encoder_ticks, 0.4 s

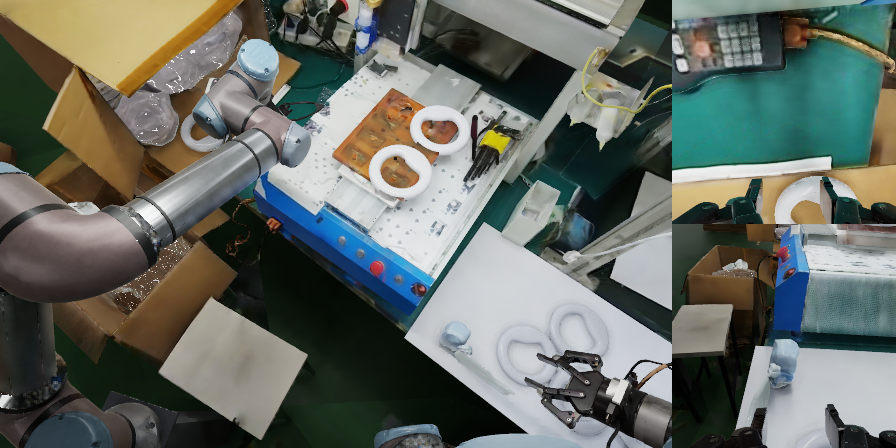R joints 22 -86 121 -85 -58 29, 361 -459 140, 27 71 -65, 95 -32 5, 49. L joints 72 -54 76 -114 -69 -81, 760 306 135, 16 34 -93, -90 43 1, 49. Camera 186 -100 994, 39 11 -91, 28 -96 0
2303,1068,3426,1084,1389,2373,49,2869,1431,2913,748,1268,1122,49

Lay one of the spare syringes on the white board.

2400,939,3461,908,1418,2393,49,2869,1431,2913,748,1268,1122,49
